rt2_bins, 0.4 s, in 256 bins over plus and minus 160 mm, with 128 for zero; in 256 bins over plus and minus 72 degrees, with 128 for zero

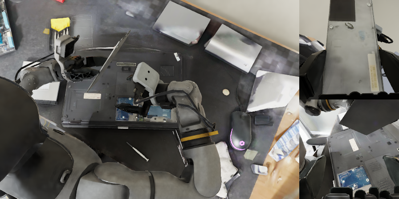R 222 -55 137, -17 86 -48, 98 9 -19, 81. L 255 24 162, 33 -88 35, -78 -4 63, 69. Camera 49 -197 765, 27 12 -95, 40 -92 0

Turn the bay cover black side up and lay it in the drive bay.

0 156 136 150 182 173 109 0 128 128 128 128 128 128 74
